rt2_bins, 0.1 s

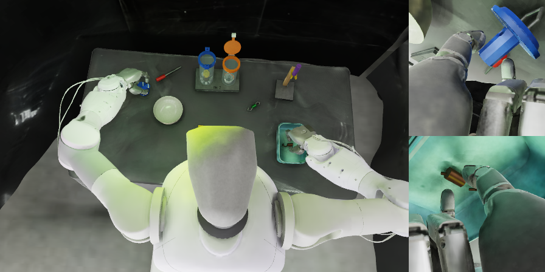R 330 -313 24, -1 -1 -100, -100 -8 1, 23, tips -46 -78 198, -44 -109 197, -25 -78 96, -5 -81 91, 14 -87 81. L 561 311 44, 5 -36 -93, 99 13 1, 34, tips -48 74 197, -47 116 197, -26 76 99, -5 79 94, 13 84 83. Camera -35 50 1285, 29 0 -96, 4 -100 1

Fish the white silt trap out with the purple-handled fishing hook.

0 128 128 134 128 128 128 186 128 128 128 128 128 128 128 128 128 128 128 128 128 128 128 128 128 128 128 128 128 158 128 128 128 128 128 128 128 128 128 128 128 128 128 128 128
